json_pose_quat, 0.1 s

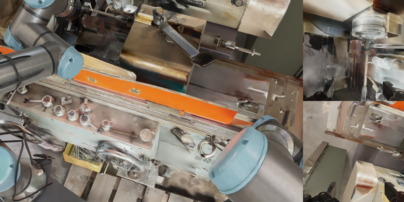R 375 -500 729, 47 -1 -88, 1 100 0, 88. L 523 249 528, 52 -15 -84, 82 -20 54, 88. Camera -177 20 1315, 43 0 -90, 1 -100 1
{"right": {"position": [0.375, -0.500, 0.729], "rotation": [0.242, 0.006, 0.970, -0.001], "gripper": 0.088}, "left": {"position": [0.523, 0.249, 0.528], "rotation": [0.230, 0.756, 0.590, 0.165], "gripper": 0.088}}

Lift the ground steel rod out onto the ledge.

{"left": {"position": [0.523, 0.240, 0.519], "rotation": [0.228, 0.774, 0.566, 0.170]}}
